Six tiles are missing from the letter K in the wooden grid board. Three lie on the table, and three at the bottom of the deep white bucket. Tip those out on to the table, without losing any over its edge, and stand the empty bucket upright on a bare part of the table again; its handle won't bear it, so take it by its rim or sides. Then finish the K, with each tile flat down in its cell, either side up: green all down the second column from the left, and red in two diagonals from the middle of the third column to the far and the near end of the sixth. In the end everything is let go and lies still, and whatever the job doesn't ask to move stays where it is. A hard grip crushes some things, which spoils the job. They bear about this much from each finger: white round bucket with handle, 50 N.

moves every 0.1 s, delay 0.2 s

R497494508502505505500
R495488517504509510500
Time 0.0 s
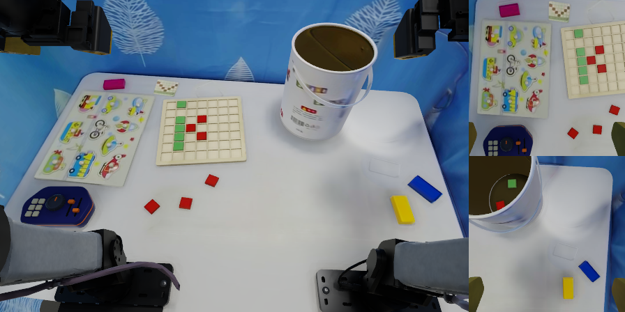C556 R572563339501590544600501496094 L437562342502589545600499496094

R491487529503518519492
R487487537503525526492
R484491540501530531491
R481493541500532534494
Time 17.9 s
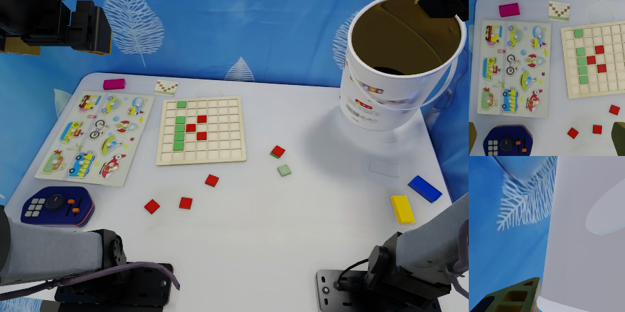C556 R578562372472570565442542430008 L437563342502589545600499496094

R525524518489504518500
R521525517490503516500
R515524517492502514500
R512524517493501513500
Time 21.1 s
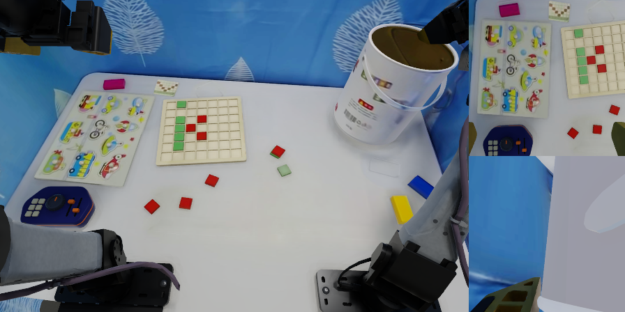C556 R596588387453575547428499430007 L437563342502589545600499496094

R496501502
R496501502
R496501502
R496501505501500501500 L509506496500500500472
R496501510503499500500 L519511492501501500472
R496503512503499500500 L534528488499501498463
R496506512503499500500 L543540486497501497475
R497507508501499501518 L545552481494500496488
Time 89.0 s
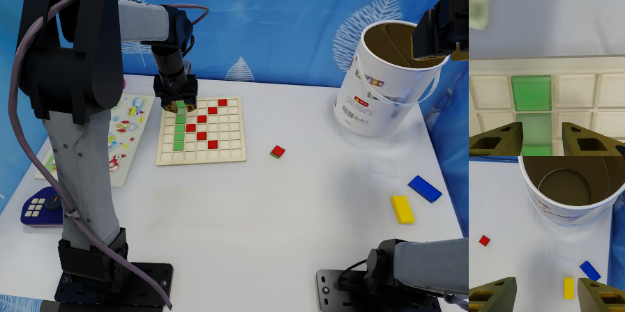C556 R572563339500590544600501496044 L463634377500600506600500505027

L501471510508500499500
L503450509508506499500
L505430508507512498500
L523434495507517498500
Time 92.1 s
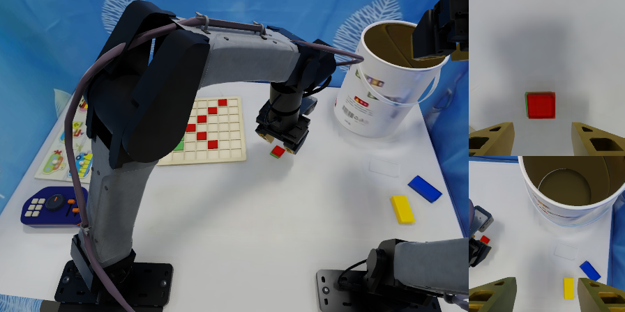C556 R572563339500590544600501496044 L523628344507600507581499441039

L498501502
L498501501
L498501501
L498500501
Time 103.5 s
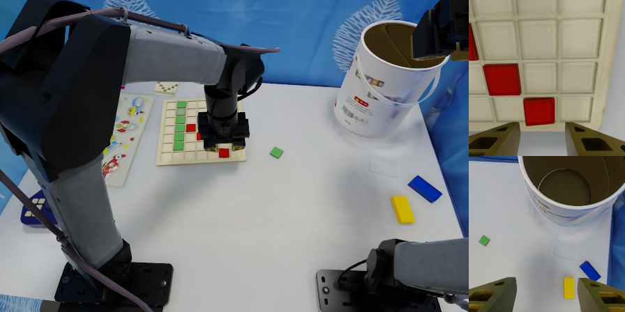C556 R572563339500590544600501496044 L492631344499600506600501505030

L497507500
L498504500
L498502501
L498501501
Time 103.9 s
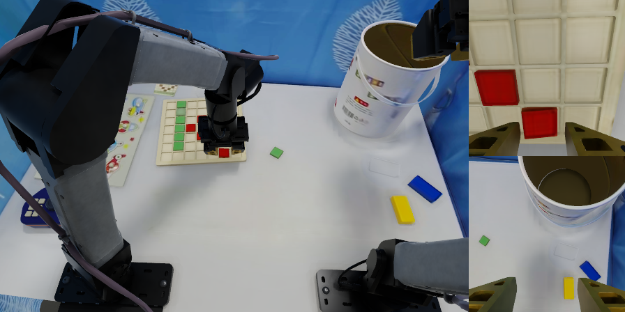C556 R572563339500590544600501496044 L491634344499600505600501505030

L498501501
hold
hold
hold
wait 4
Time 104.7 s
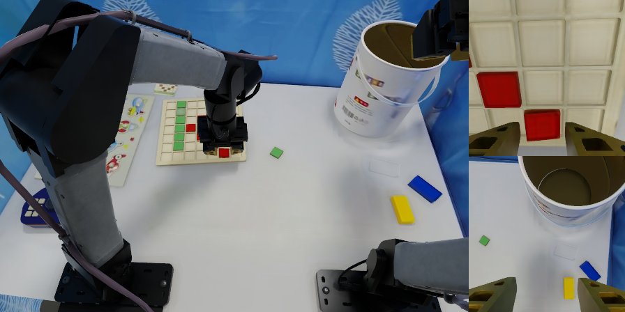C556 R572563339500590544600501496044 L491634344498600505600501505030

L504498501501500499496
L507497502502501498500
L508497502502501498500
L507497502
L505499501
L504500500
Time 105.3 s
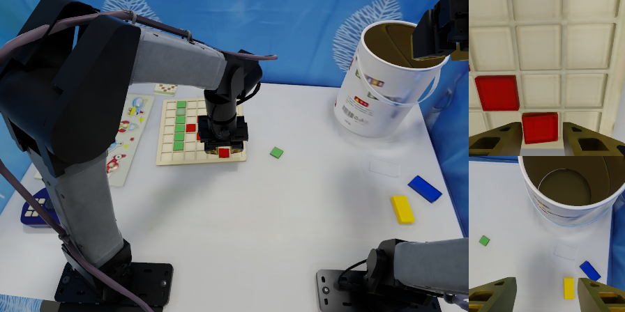C556 R572563339500590544600501496044 L491634344499600506600501505027

L504500500
L503500499
L503500498
L503500498
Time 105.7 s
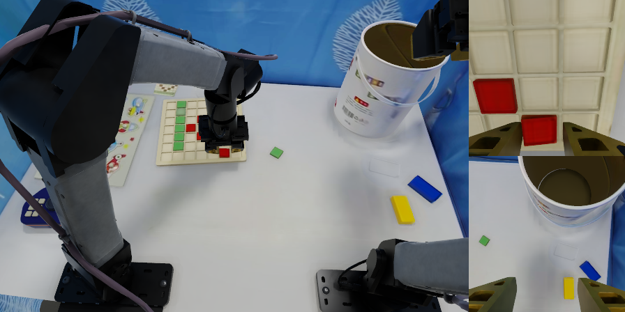C556 R572563339500590544600501496044 L492634345500600507600500505027

L503500498
L503500498
L503500498
L503500498
L502500498
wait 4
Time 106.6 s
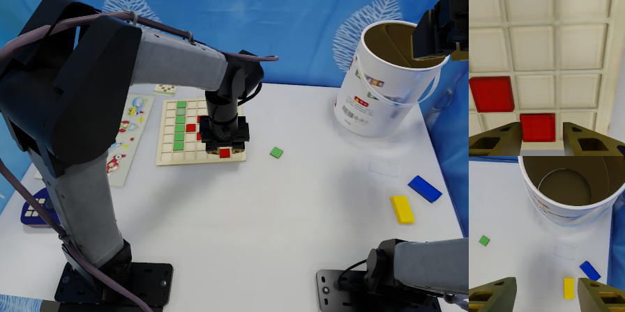C556 R572563339500590544600501496044 L492634344500600507600500504027

L502494502502499499504
L504490504503499498500
L505482507505499496500
L507474510508499495500
L511454509507507496500
L514437507505514497500
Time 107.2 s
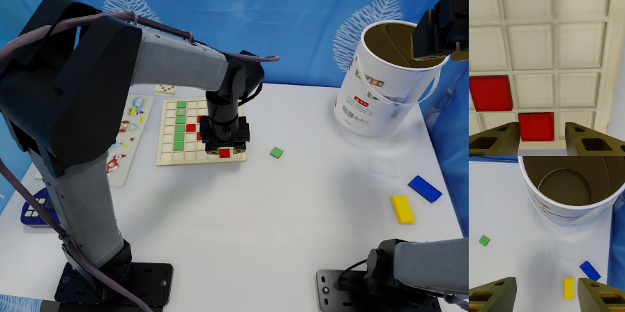C556 R572563339500590544600501496044 L493634344500600507600500504030

L537447508504524497506
L558465510505532496506
L571484505504536497507
L573499501502536499505
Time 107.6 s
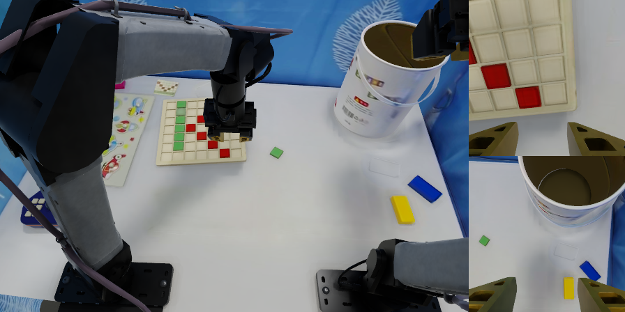C556 R572563339500590544600501496044 L499621345502600509600499490034

L556513503501535500500
L540522506502534500500
L516525505501523502500
L500523503499513503500
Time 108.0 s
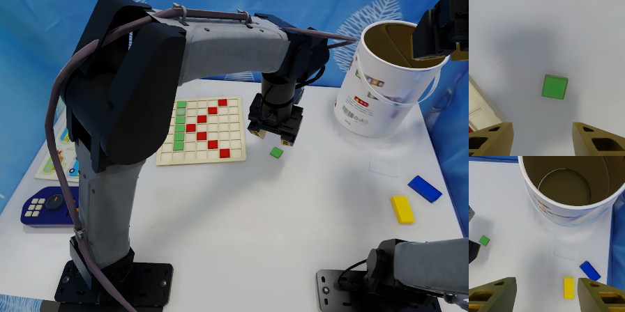C556 R572563339500590544600501496044 L520624345506600508589498455040

L497511502500506502500
L496506501500503502500
L497503502
L498502502
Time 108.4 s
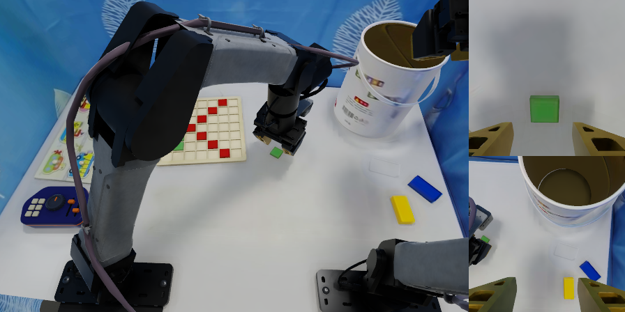C556 R572563339500590544600501496044 L522630345505600506582499443040

L498502502
L498502502
L498502502
L498502502
L498501502
L499500502
L499499502
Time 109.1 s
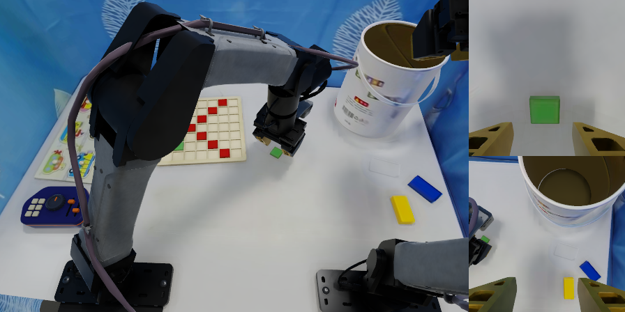C556 R572563339500590544600501496044 L522631345505600506582499442040

L499499502
L499499502
L499499502
L499499502
L499499502
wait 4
L501504501
L502510501499500501500
L502512501
L502512502
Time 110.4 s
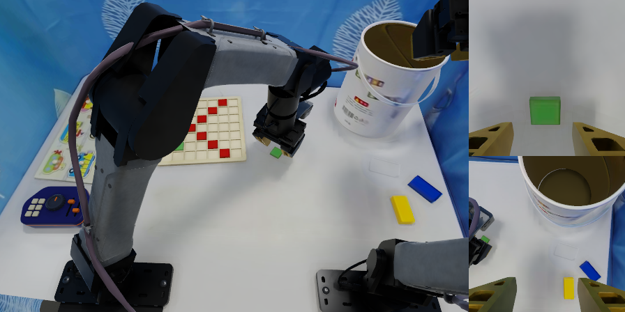C556 R572563339500590544600501496044 L522632345504600505581500442040

L504506503
L503504502500500499500
L501503500
L501502500
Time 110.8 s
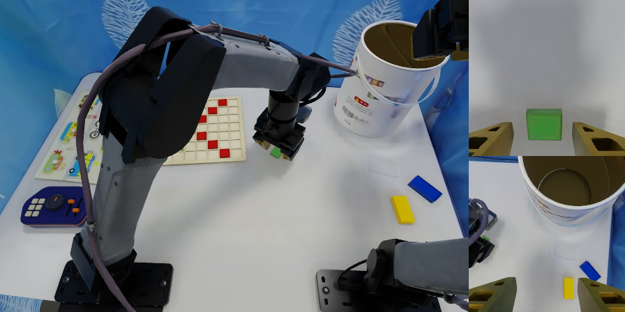C556 R572563339500590544600501496044 L522635345503600504581500442040

hold
L502499501
L502499501
L502499500
L502499500
L502499500
L502499500
L502499501
hold
hold
L502499500
L502499500
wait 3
L501499501501500500479
L500499501501500500479
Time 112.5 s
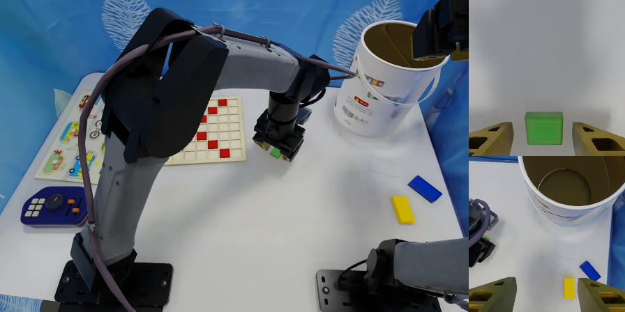C556 R572563339500590544600501496044 L522636345502600504581500442040

L500499501500500500490
hold
hold
hold
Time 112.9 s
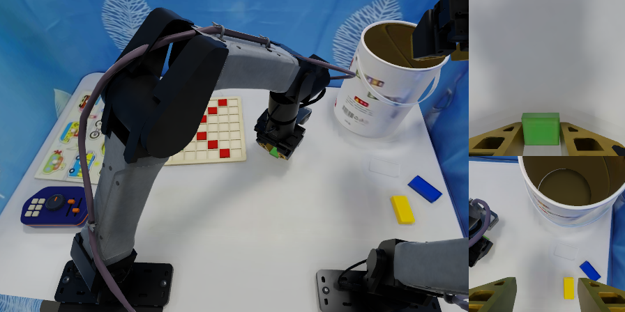C556 R572563339500590544600501496044 L522636345503600504581500442023

L501499500500500500507
hold
L504485504503500497500
L508470508506500494500
L504450508506493494500
L500431508505486495500
L473439504504481496500
L448460502505477497500
L423482497502477499500
L417495496501478500500
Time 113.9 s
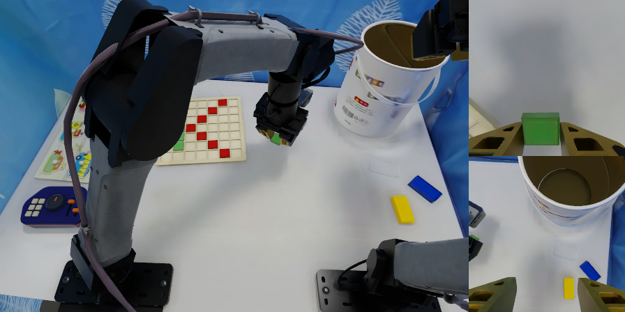C556 R572563339500590544600501496044 L519622345505600506587499450023

L419497495502480500500
L422495494502482500500
L423495493502483500500
L423497493502484499500
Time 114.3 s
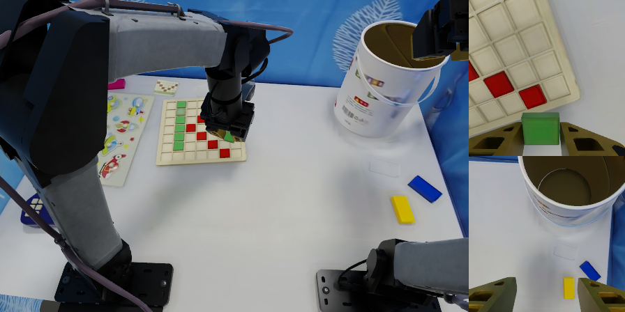C556 R572563339500590544600501496044 L492621344503600507596499472023

L439518492500481501500
L456538492497478502500
L478538490495485502500
L490529488494491502500
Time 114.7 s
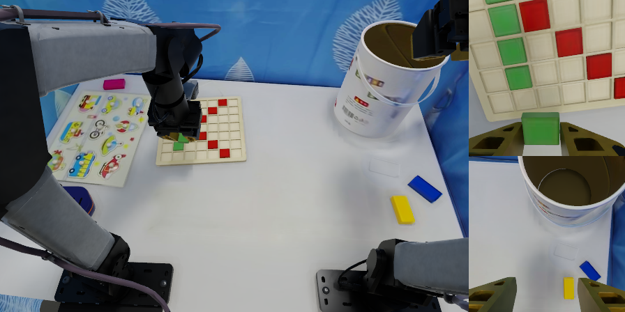C556 R572563339500590544600501496044 L469623344502600510600499494023

L496515492497495501500
L497508494498496501500
L497506494498497501500
L497506493498498501500
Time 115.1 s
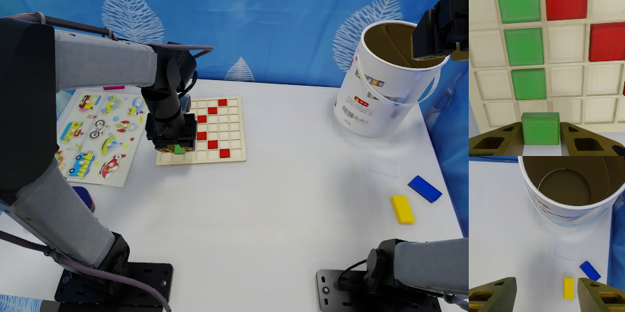C556 R572563339500590544600501496044 L466630343500600506600499502023

L497505494
L497505494
L497505494
L497505494
L497505494
L497504495
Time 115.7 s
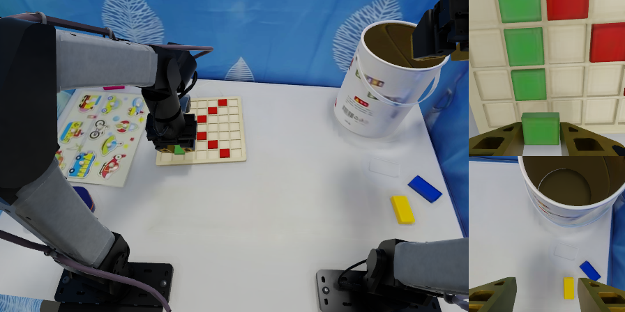C556 R572563339500590544600501496044 L466631343500600506600500502023

L498502497
L498501498
L498501499
L498501499
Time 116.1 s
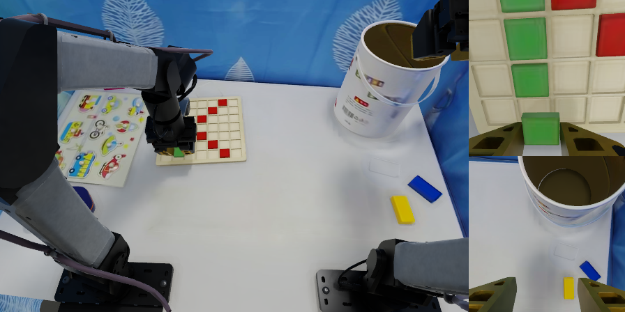C556 R572563339500590544600501496044 L466631342500600505600500503023

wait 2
L497503500
L494506501501498500500
L494507501
L496507500
L498504499
L498502499
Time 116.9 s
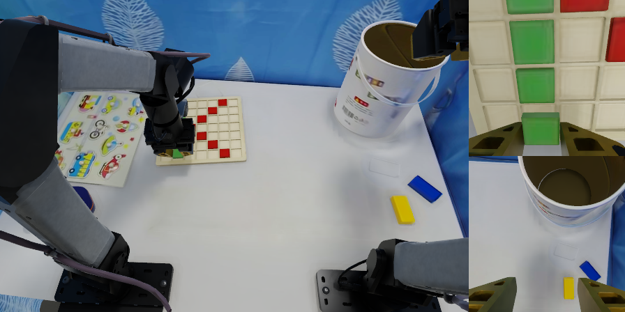C556 R572563339500590544600501496044 L465633342500600506600500505023

hold
hold
hold
L497499501500500500514
L496498503
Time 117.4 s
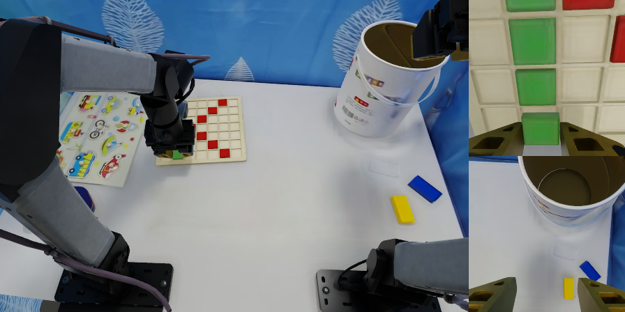C556 R572563339500590544600501496044 L464634342500600505600500505023

L496498503501500500496
L497497504501501500490
L498499502501501500495
L499500501
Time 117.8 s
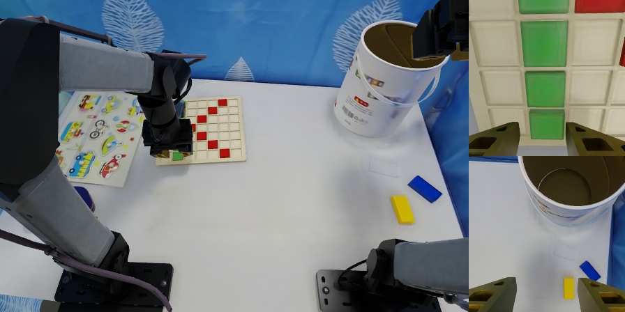C556 R572563339500590544600501496044 L463634342500600505600500507029

hold
hold
hold
hold
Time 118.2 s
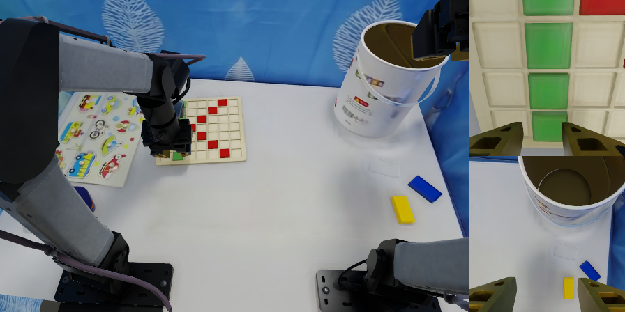C556 R572563339500590544600501496044 L463634342500600506600500507026

L501495503501502500505
L501491505503501499505
L502483509506501498500
L503475512509501498500
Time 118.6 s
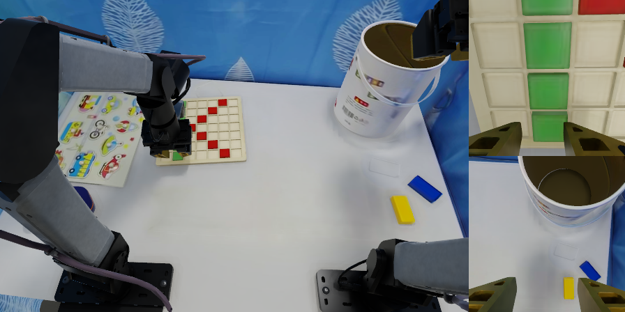C556 R572563339500590544600501496044 L463634342500600506600500506029

L506459514511503498500
L509446514510505499500
L516430521518513499515
L523420528527520498515
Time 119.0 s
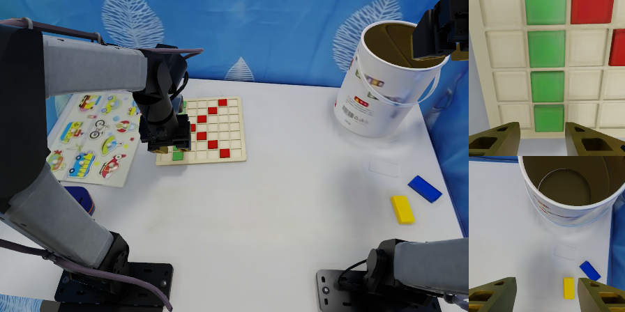C556 R572563339500590544600501496044 L463629343501600509600499505030

L527422528531524498518
L527430527531524498511
L520461518520520499509
L514485508509515501505
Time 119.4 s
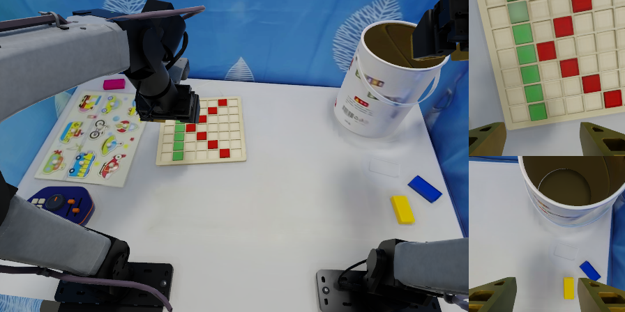C556 R572563339500590544600501496044 L468608350507594533599497487053

L510494503503510501500
L509495501502507500500
L508495501502504499500
L508495501502503499500
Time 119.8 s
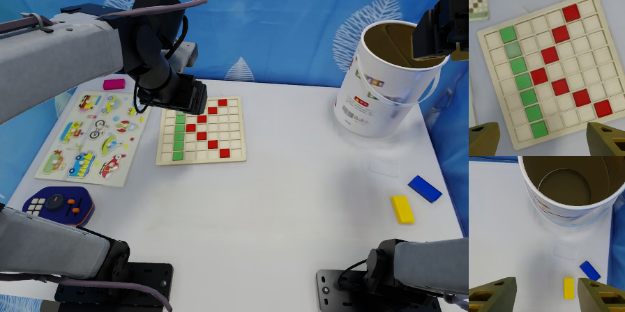C556 R572563339500590544600501496044 L471604353510590542597501475060

L507496500501503499500
L507496500501503499500
L507496500501503499500
L507496500
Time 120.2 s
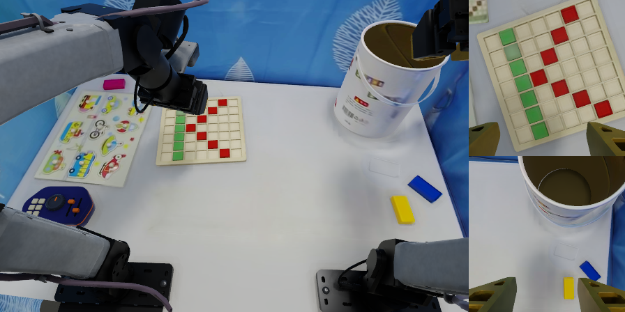C556 R572563339500590544600501496044 L471603354511590543596501474060

L507496500
L507496500
L506496500
L504496501
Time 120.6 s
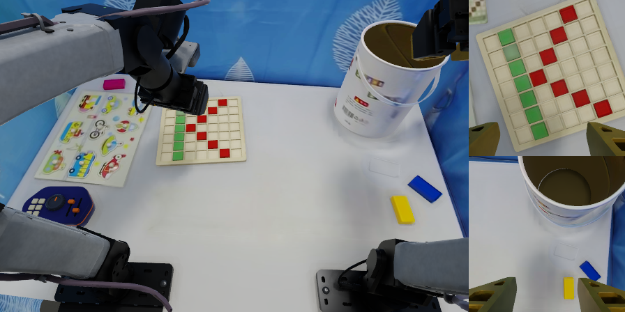C556 R572563339500590544600501496044 L471603354511590543596501473060

L503496501
L502496501
L502496501
L503496501
L503496501
L502496501
L502496501
L502496501
L502496501
L502496501
L502496501
L502496501
L502496502
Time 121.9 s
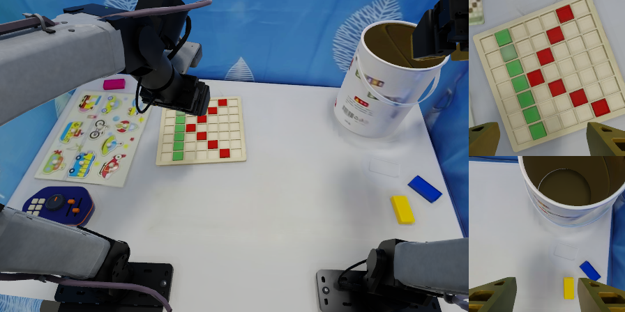C556 R572563339500590544600501496044 L472603353511590542596501471060

L501496502
L501496502
L501496502
L501496502
L501496502
L501496502
L501497502
L501498501
hold
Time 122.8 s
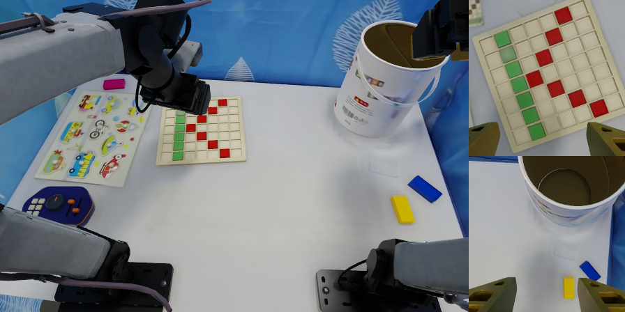C556 R572563339500590544600501496044 L473603354512590543596501471060

hold
hold
hold
hold
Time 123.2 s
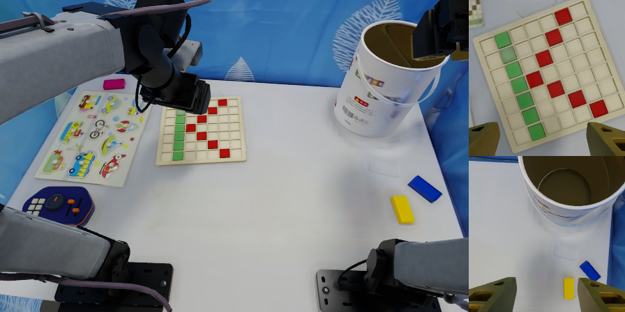C556 R572563339500590544600501496044 L473603354512590543596501471060

done
